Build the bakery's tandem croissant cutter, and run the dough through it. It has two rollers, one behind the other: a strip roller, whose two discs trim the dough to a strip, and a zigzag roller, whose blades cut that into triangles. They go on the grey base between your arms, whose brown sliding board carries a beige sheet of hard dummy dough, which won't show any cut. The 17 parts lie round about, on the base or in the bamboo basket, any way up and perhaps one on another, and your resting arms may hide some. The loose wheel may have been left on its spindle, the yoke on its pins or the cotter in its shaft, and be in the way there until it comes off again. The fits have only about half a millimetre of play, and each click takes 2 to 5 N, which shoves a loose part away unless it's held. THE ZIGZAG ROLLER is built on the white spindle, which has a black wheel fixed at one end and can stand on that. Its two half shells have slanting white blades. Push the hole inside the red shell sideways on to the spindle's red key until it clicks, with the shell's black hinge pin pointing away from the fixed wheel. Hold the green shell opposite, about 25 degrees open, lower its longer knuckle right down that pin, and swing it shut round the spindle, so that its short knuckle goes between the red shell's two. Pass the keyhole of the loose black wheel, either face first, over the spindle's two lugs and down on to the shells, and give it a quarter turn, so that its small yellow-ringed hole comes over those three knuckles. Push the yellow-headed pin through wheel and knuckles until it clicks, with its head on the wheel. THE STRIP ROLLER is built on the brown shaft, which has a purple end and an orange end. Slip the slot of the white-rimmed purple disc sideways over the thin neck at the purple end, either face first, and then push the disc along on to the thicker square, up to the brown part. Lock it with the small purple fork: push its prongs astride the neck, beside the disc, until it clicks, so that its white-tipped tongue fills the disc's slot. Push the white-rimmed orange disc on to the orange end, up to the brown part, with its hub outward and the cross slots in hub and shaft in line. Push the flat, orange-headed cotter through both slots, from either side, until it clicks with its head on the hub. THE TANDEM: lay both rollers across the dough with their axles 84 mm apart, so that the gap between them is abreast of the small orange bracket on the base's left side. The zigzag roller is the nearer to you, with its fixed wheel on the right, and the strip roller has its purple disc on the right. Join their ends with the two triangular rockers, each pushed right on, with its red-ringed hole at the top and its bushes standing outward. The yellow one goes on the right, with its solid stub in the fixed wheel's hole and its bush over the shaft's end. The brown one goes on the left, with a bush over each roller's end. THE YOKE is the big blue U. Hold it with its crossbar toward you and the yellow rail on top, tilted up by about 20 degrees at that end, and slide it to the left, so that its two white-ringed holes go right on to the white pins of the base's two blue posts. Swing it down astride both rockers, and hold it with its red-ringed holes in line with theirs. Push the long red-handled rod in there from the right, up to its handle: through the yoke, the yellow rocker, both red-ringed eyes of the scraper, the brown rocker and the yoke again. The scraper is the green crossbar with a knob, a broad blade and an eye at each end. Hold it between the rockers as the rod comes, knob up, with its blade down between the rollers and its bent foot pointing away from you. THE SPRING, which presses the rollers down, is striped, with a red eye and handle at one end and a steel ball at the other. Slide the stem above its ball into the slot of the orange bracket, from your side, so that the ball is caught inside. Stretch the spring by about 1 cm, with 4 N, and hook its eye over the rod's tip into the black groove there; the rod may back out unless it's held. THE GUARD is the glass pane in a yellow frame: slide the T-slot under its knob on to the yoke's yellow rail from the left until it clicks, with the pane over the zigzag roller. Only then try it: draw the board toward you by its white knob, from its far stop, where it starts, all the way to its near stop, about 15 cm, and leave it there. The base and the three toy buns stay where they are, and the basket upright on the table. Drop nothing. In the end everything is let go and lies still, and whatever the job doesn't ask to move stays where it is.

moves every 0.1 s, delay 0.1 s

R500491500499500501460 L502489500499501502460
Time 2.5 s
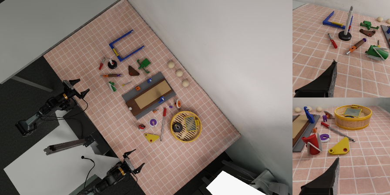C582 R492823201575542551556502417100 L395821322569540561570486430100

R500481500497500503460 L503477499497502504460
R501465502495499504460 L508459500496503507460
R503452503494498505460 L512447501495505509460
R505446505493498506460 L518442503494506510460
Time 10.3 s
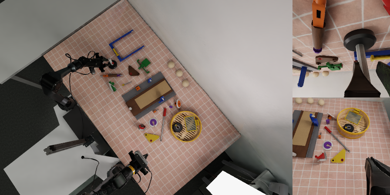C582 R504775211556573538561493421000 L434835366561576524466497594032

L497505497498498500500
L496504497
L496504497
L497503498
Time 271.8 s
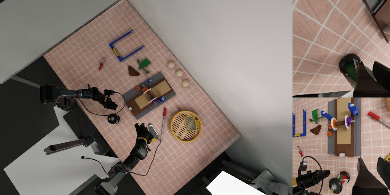C582 R500787252508583555549544425026 L445832281535588468588457478019

L487498490487487504500
L489498491489489504500
L490498492489489503500
L489498492489489504500
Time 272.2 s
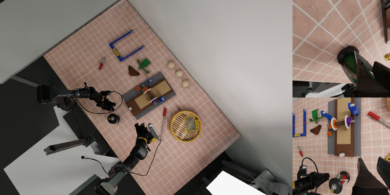C582 R500787252508583555549544425026 L442831278538585462591458498019

L491499493491492503500
L492498493491492503500
L492497493491491503500
L493498494493493502500
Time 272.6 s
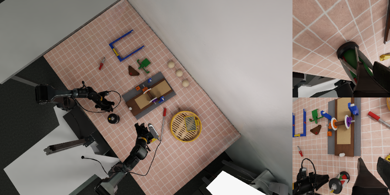C582 R500787252508583555549544425027 L441830277540582459591461511019

L494499495495496502500
L495501496497498501500
L496501497
L495501497
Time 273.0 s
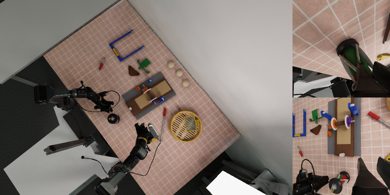C582 R500787252508583555549544425027 L440829276541581458591462517019

L496501498
L497501498
L498501499
hold
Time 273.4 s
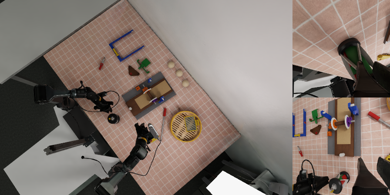C582 R500787252508583555549544425027 L440829276541581457591463518019

hold
hold
L504506496
L507512493501501500500
L507514493
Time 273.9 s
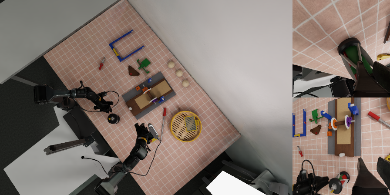C582 R500787252508583555549544425027 L440830275541580457591463518019

L507516493
L506514494
L505513495
L504512495
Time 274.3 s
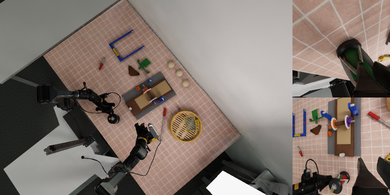C582 R500787252508583555549544425027 L442833274542580457591462518019

L503511496
L503511496
L503511495
L503510496
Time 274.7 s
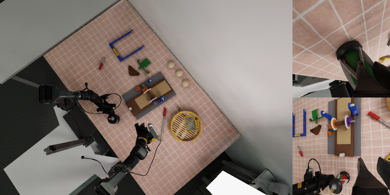C582 R500787252508583555549544425027 L443835272542580457591462518019

L502508497
L501506498
L500505498
L500505499
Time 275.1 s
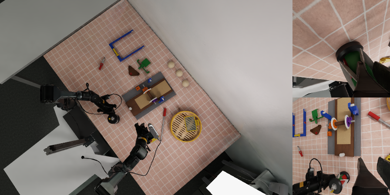C582 R500787252508583555549544425027 L444836272542580457591462518019

L500505499
L500504499
hold
hold
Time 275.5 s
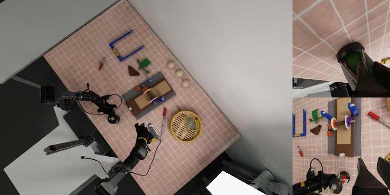C582 R500787252508583555549544425027 L444837272541581458591463518019

hold
hold
L500500500500501500481
L500500500500501500481
L500499500500500500495
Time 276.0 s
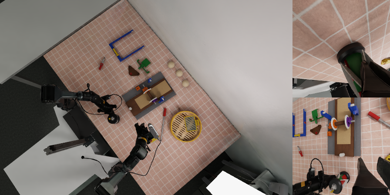C582 R500787252508583555549544425027 L444838271541581458591463517004

hold
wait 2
L500493500
L500487500
L501478501
